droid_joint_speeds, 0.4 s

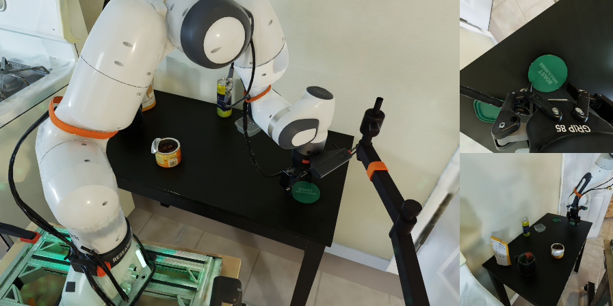R joints -48 34 2 -121 1 154 -98, 390 -414 6, -1 1 -100, -75 66 1, 88. Camera -369 -355 792, 73 15 -66, 21 -98 1

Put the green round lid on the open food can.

[0.00, 0.00, 0.00, 0.01, 0.00, -0.01, 0.00, 0.00]
